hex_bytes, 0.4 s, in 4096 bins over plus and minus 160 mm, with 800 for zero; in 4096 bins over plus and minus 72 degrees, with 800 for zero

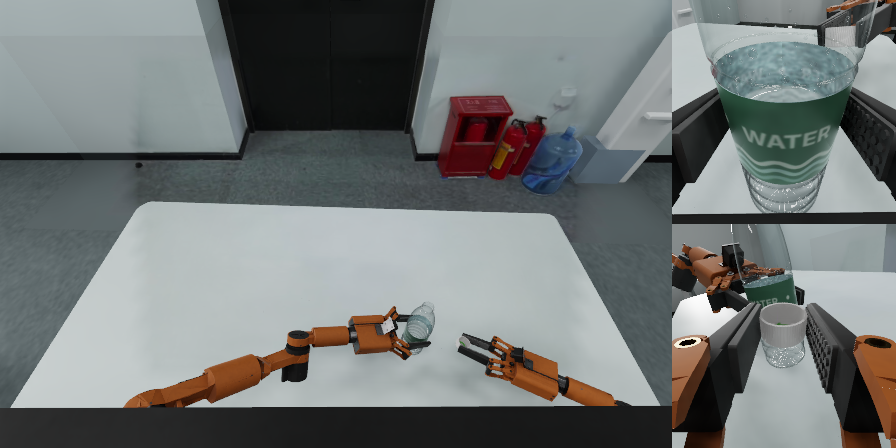R 316 781 297, -88 9 47, 47 20 86, 30. L 220 801 340, 94 29 18, 19 -1 -98, 62. Base. Camera 889, 0 75 66, 100 0 0

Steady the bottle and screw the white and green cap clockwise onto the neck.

B887389328E78CC915FFF800800800800800800B4D800800800
